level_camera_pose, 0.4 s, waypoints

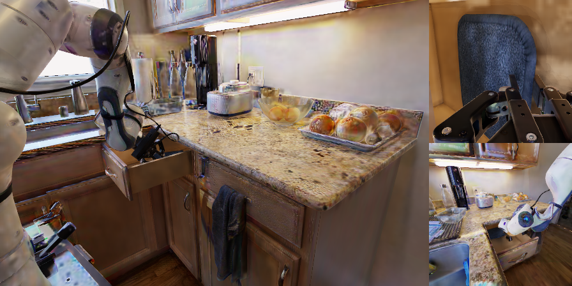R -249 446 1010, 53 76 38, -59 65 -48, 22. Camera 316, -1 34 94, 100 3 0
R438612503553576538441565452022

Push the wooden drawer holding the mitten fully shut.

R434613499546581536436559450046
